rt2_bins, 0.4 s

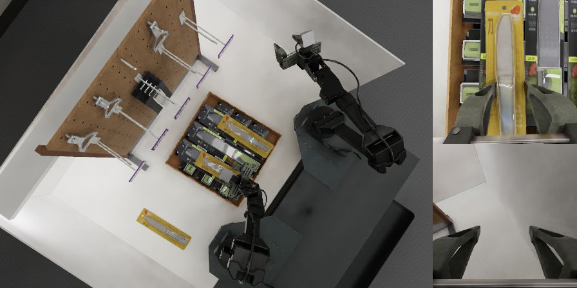R 288 -433 272, 75 -35 -56, -48 -87 -9, 69. L 168 63 86, 45 -1 -90, 11 -99 7, 43. Camera 251 54 1436, 3 -4 -100, -82 -57 0

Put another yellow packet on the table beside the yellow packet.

0 128 128 128 128 128 128 0 128 127 129 128 128 128 111
